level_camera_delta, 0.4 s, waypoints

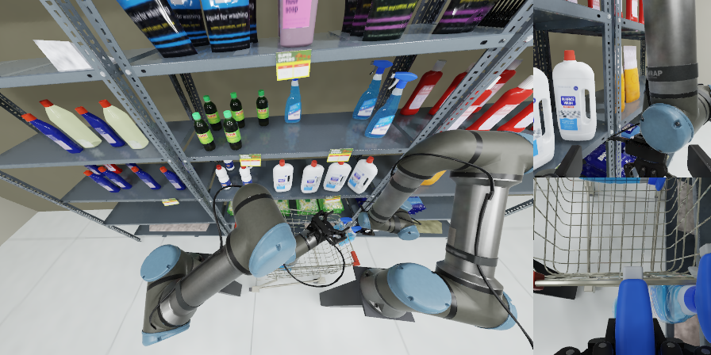R 501 961 365, -38 92 -3, -5 1 100, 29. L 295 668 303, 88 8 47, 47 -1 -88, 87. Camera 479, -5 75 65, 100 7 0

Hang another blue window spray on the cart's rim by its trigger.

R493502501501502500471 L500500500500500500501
